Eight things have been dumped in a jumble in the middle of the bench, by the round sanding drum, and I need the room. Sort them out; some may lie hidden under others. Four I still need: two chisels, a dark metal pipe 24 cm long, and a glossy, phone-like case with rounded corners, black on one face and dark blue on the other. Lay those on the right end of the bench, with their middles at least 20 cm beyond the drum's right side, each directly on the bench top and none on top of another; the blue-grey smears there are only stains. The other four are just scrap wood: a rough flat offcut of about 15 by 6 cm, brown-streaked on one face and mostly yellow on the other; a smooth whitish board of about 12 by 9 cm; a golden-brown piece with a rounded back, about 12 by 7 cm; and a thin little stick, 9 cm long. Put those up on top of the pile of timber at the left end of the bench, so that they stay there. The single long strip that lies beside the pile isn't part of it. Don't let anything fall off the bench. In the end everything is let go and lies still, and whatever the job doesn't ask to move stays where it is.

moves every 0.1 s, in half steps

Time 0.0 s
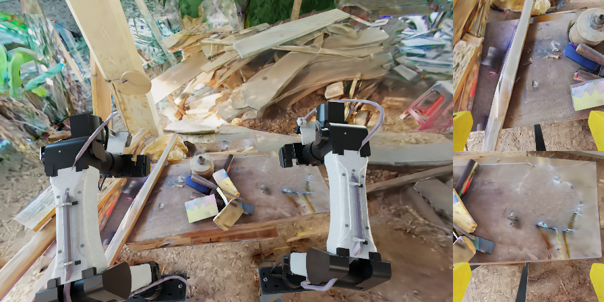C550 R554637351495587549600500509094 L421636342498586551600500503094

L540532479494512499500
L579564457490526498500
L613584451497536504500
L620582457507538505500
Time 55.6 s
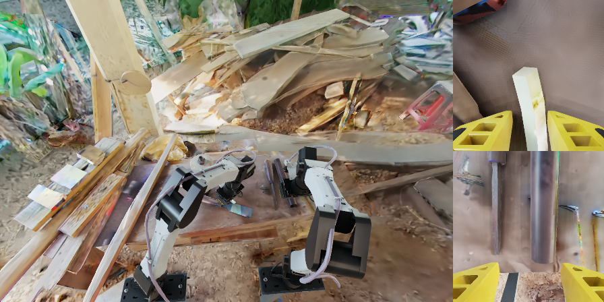C550 R560692351497597524599500512048 L494712356481598510572507569022

L500498500500498500473
L502498500500500500484
L502498500500500500485
L502498500500500500485
L510478510505500497490
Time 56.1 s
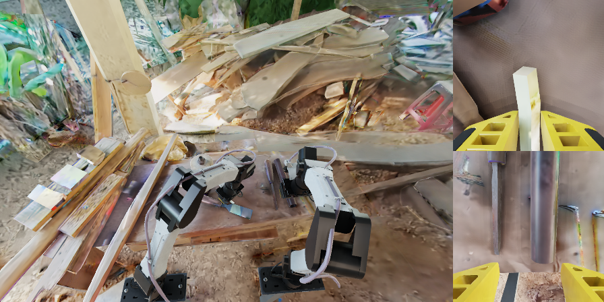C550 R560692351497597524599500512048 L494712356481598510572507569017

L517458517507500493490
L530408534517498487490
L544362551524498480490
L511332539524494482490
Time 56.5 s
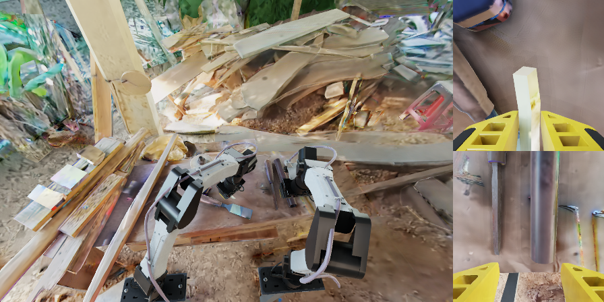C550 R560692351497597524599500512048 L495700358482598512572505570017

L474324520519490487490
L406356483506484499490
L364392463499482506490
L338434454496482509490
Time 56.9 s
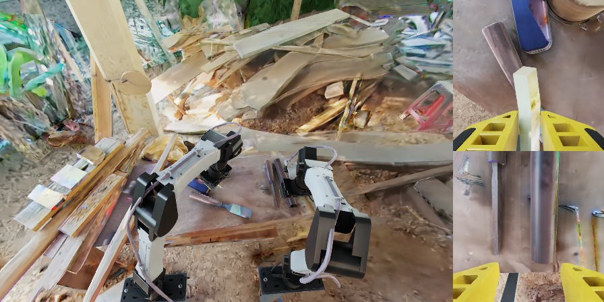C550 R560692351497597524599500512048 L482679355482598511566504575017

L331466455496486511490
L337484466502490509490
L343488477507492507490
L346486484509494506490
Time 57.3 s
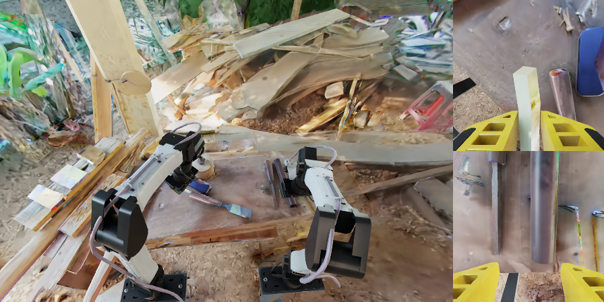C550 R560692351497597524599500512048 L449674347478597506553507584016

L346484484509496506490
L345486482507498507490
L345486480505500507490
L345488480502502509490
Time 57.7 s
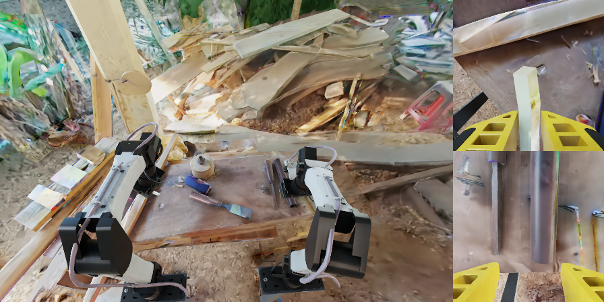C550 R560692351497597524599500512048 L425672343476597508545504589016

L345488478502504509490
L347490478501508508490
L347488478501510506490
L351488483501512504490
